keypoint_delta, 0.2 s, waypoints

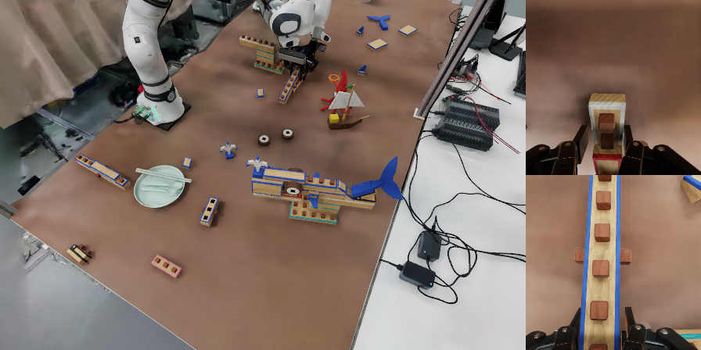R 149 850 1157, 0 100 0, -90 0 45, 46. L 174 883 1202, -25 85 -47, 89 1 -46, 41. Camera 901, -1 82 57, 100 1 0

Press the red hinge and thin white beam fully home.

R502500500496500503505500499 L500500500504500498496500502
